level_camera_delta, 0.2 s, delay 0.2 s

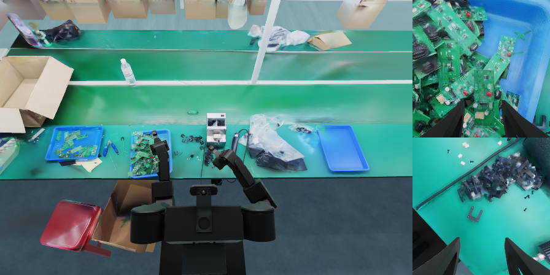R 92 1203 513, -27 94 21, 64 1 77, 50. L -275 1207 607, -22 88 41, 91 4 40, 42. Camera 1281, 2 87 50, 100 -2 0

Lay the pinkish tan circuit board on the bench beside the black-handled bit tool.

R481517503500536499488 L501516500499499499501
